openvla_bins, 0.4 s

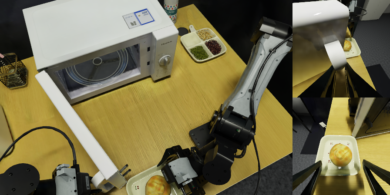R 68 236 598, -67 61 42, -46 -79 40, 98. L -125 213 511, 80 9 59, 26 83 -48, 23. Camera 716, 0 -49 -87

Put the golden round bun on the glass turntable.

117 148 152 129 131 136 255 128 128 128 128 128 128 0
